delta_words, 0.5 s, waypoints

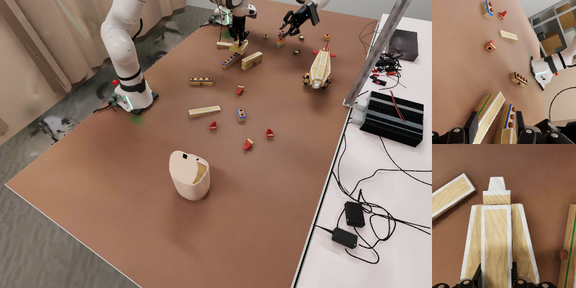R 109 751 1380, 0 100 2, 79 1 -61, 32. L 361 666 1334, -77 37 -52, -50 -85 14, 45. Camera 848, -3 78 62, 100 3 0

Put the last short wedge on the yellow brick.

R right 1 down 7 near 1 tipaway 0 close 32 L right 0 close 1
